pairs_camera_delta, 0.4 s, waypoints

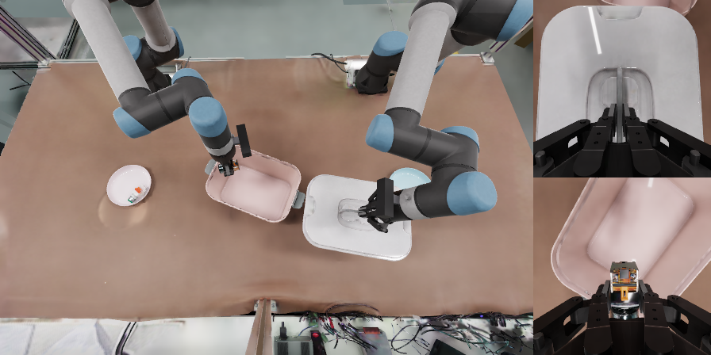R -124 -40 766, 2 34 94, 22 92 -33, 27. L 292 103 683, -32 26 91, 18 -93 33, 7. Camera 940, -2 -34 -94

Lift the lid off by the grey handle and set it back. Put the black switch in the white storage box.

R: position x=+6 y=-3 z=-2 rotation rx=-0.1 ry=+0.0 rz=-0.2 grip=-27 | L: position x=+0 y=+0 z=+0 rotation rx=+0.1 ry=+0.0 rz=-0.1 grip=-7
